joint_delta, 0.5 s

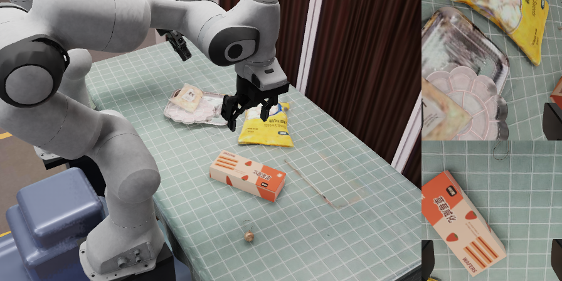R joints -1 -39 -1 -153 -1 112 46, 327 -261 308, -3 0 -100, -100 4 3, 85. L joints 14 -9 4 -153 -60 128 25, 420 254 190, 26 -63 -73, -22 -77 60, 85. Camera -175 -952 1029, 36 64 -68, 87 -50 0

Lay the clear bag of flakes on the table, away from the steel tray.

L542633534507272563425500
